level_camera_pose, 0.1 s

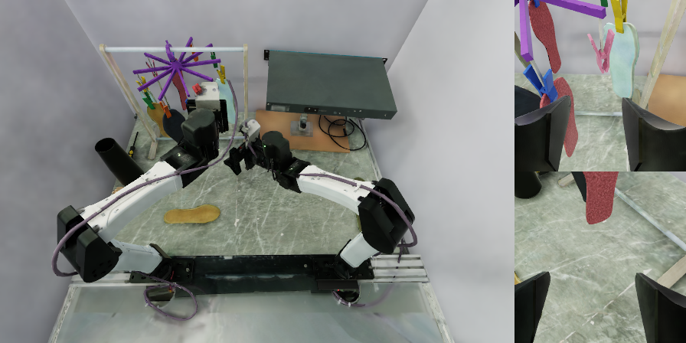R -61 641 462, -79 25 56, 59 7 80, 82. L -129 503 521, -8 4 100, 100 3 8, 49. Camera 856, 2 85 52, 100 -2 0
R485660366421525556559507580082 L468626380492504600600503508049

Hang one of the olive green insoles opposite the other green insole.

R497666363429541557566514573083 L470623383477501597597500523050
